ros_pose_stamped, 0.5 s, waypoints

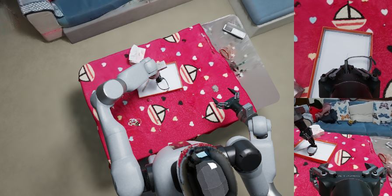R 306 -344 238, 79 20 -58, 27 -96 3, 102. L 518 -71 70, 3 -31 -95, -99 -13 1, 9. Camera 100 126 1479, 22 -5 -97, -25 -97 0
right_pose: {position: {x: 0.3058, y: -0.3443, z: 0.2377}, orientation: {x: -0.879, y: -0.128, z: -0.456, w: 0.048}}
right_gripper: {position: 0.1018}
left_pose: {position: {x: 0.5183, y: -0.0707, z: 0.0697}, orientation: {x: 0.741, y: -0.653, z: 0.117, w: 0.106}}
left_gripper: {position: 0.0092}

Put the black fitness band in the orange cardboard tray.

left_pose: {position: {x: 0.5571, y: -0.0873, z: 0.0291}, orientation: {x: 0.760, y: -0.631, z: 0.121, w: 0.099}}
left_gripper: {position: 0.0000}
